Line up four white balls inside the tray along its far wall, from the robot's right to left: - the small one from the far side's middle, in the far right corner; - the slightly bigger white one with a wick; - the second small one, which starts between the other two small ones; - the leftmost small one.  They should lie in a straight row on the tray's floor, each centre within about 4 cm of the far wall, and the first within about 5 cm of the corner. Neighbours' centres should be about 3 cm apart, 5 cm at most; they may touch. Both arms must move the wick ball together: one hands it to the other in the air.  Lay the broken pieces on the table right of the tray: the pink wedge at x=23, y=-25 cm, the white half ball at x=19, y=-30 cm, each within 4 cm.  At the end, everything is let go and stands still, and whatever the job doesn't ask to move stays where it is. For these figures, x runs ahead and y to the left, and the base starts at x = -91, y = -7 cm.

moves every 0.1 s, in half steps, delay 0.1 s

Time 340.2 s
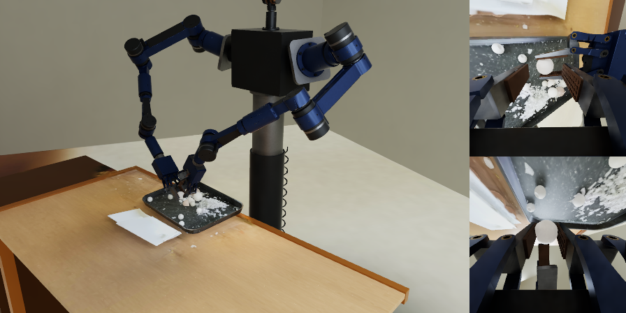C520 R442683634551566445573500568029 L444675632462582543455443568048 E500547

hold
hold
L508498491500500497500
L531494468498498493500
L559486440495496490500
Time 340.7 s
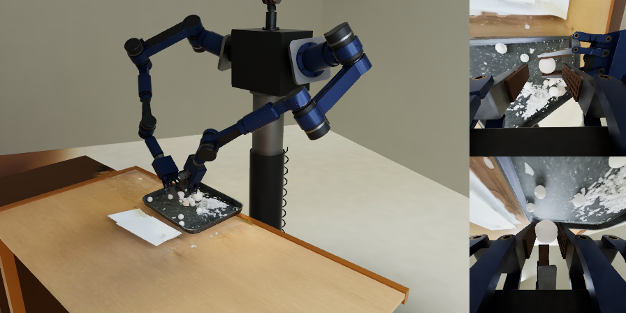C520 R442683634551566445573500568029 L446675630463582543453444568048 E500547

L580480418493494486500
L593476409490490484500
L598470407488490487500
L592470416488492489500
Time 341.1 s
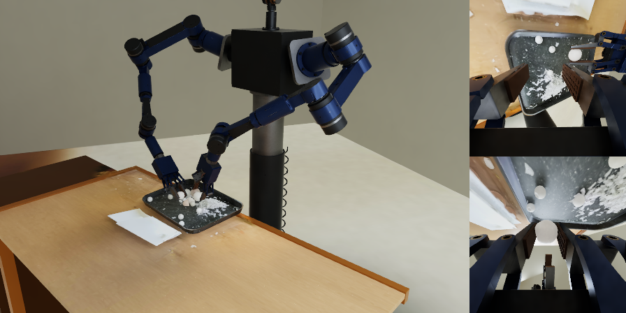C520 R442683634551566445573500568029 L465671614470588536444453568048 E500547

L575474433489492491500
L546482460494494495500
L515494483
L501498496
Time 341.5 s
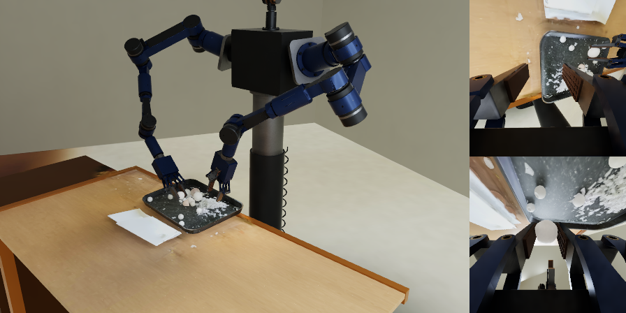C520 R442683634551566445573500568029 L478666602474592529438461568048 E500547

hold
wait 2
R503498503
R506500508504498498500
R511504518507494498500
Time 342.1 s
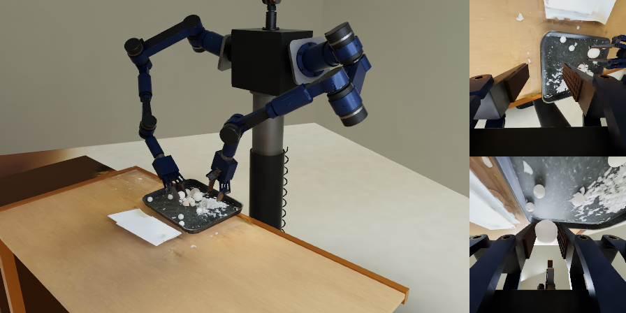C520 R443683635552566445573500568029 L478666602474592529438461568048 E500547

R514506526508490499500
R515510534513490501500
R514514542517490502500
R507516549519488503500
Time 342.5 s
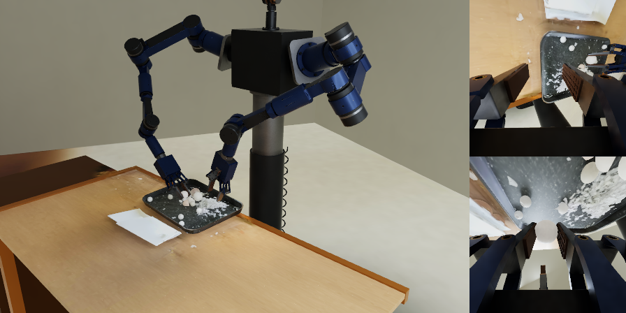C520 R446686642555570455569493572029 L478666602474592529438461568048 E500547

R499518552522486506500
R489522555525488511500
R478524555525492517500
R465522555525492520500
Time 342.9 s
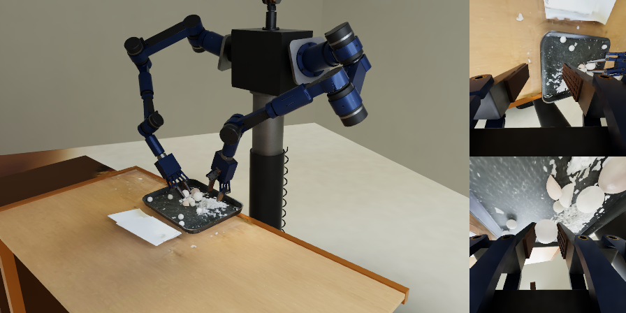C520 R445691654553581474563483576029 L478666602474592529438461568048 E500547

R454522550523494523500
R443518540523498525500
R436514534520500528500
R425508525515502532500
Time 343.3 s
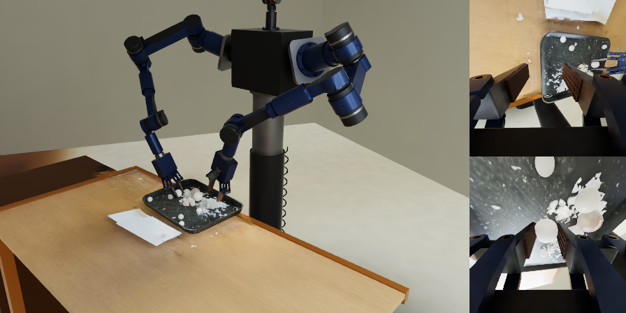C520 R434695664538592491565481574029 L478666602474592529438461568048 E500547

R426502517513504530500
R425498509509506529500
R432494501505508528500
R443490498503508524500
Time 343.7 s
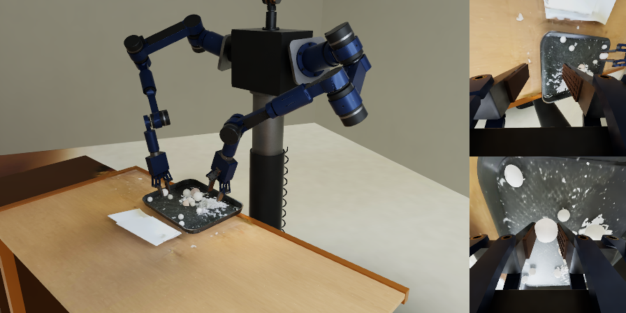C520 R418696667515599499571490569029 L478666602474592529438461568048 E500547

R451490495501506520500
R463492494501504514500
R480494496501502508500
R493496499
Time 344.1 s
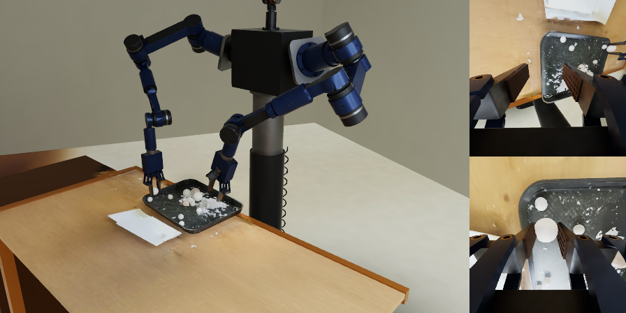C520 R408694667502600500575499566029 L478666602474592529438461568048 E500547

hold
hold
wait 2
R500508500
R497516500
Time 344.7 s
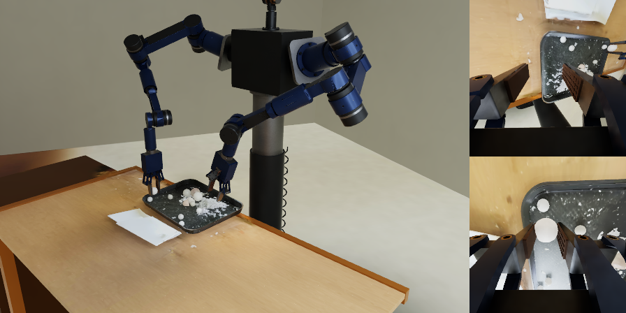C520 R408694667501600500575500566029 L478666602474592529438461568048 E500547

R500518500
R500516500
R500514500
R500512500
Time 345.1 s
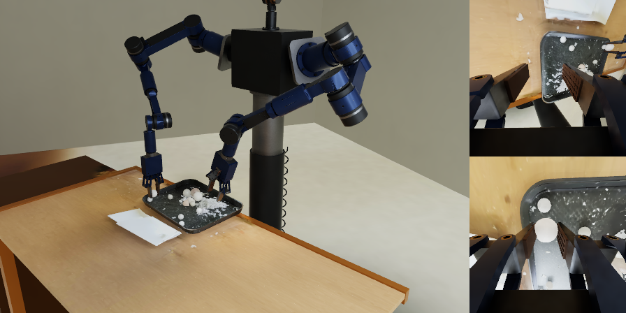C520 R407697666501600500575500566029 L478666602474592529438461568048 E500547

R500510500
R500510500
R500510500
R500508500
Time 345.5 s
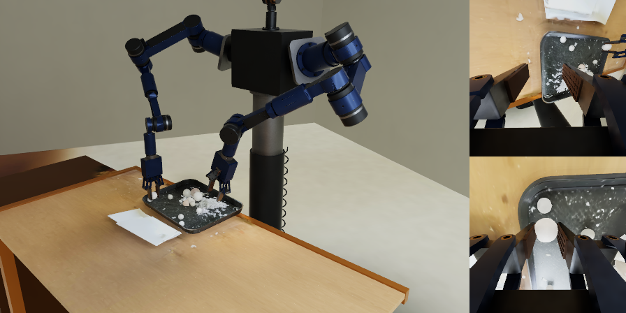C520 R407700666501600500575500566029 L478666602474592529438461568048 E500547

R500506500
R500506500
R501506498
R501506498
